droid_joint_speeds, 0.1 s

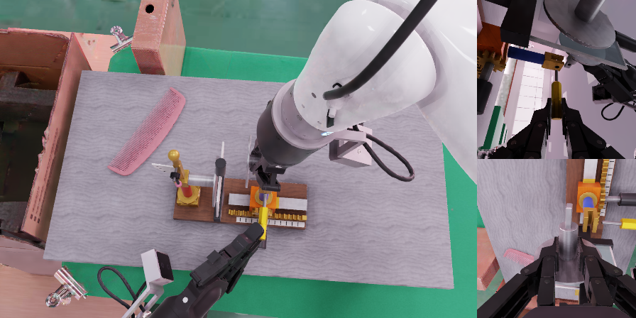R joints -44 85 77 57 -66 -80 -132, 467 -8 331, 13 17 -98, -99 0 -13, 20. L joints 156 -63 -108 -61 -37 70 0, 368 -15 291, 76 -61 22, 1 34 94, 12. Camera 232 3 990, 34 3 -94, 8 -100 0

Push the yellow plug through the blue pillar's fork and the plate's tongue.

[0.00, 0.00, 0.00, 0.00, 0.00, 0.00, 0.00, 1.00, -0.03, 0.00, 0.01, 0.03, -0.01, 0.00, -0.03, 1.00]
